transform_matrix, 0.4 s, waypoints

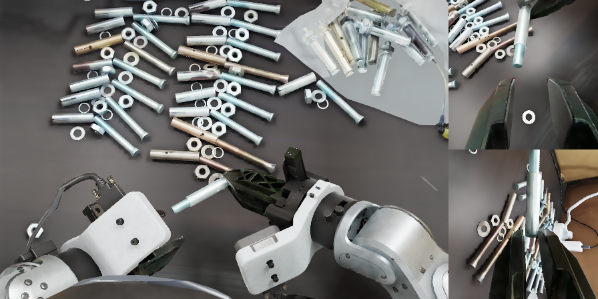R 270 -13 90, 38 79 -48, 49 27 83, 10. L 214 50 89, 54 -56 -63, -75 -66 -6, 25. Camera 85 -19 759, 31 3 -95, 9 -100 0
right matrix: -0.787 0.489 0.377 0.270 0.547 0.272 0.792 -0.013 0.284 0.829 -0.481 0.090; gripper: 0.010
left matrix: 0.383 -0.753 0.535 0.214 -0.508 -0.656 -0.559 0.050 0.772 -0.058 -0.633 0.089; gripper: 0.025

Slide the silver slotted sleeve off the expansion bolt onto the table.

right matrix: -0.788 0.488 0.376 0.269 0.547 0.272 0.792 -0.012 0.284 0.830 -0.481 0.090; gripper: 0.000
left matrix: 0.275 -0.813 0.513 0.235 -0.379 -0.582 -0.719 0.045 0.884 0.004 -0.468 0.101; gripper: 0.024
